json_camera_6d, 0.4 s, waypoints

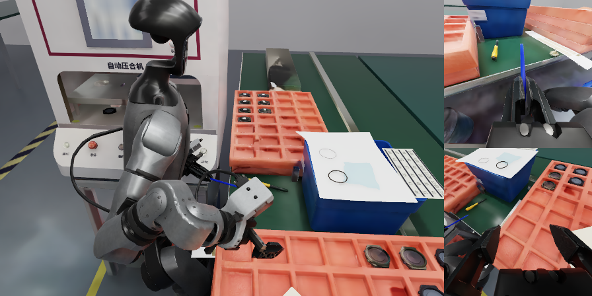R 76 150 543, 70 24 67, 49 52 -70, 80. L -38 90 905, 82 51 -25, -50 43 -75, 5. Camera 606, 0 -83 -55
{"right": {"position": [0.076, 0.150, 0.543], "rotation": [0.519, -0.820, -0.242, 0.492, 0.518, -0.699], "gripper": 0.080}, "left": {"position": [-0.038, 0.090, 0.905], "rotation": [0.279, -0.744, -0.608, -0.500, 0.428, -0.753], "gripper": 0.005}}

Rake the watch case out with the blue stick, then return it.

{"right": {"position": [0.076, 0.150, 0.543], "rotation": [0.519, -0.820, -0.242, 0.493, 0.518, -0.699], "gripper": 0.080}, "left": {"position": [-0.089, 0.070, 0.921], "rotation": [0.271, -0.773, -0.573, -0.380, 0.461, -0.802], "gripper": 0.000}}
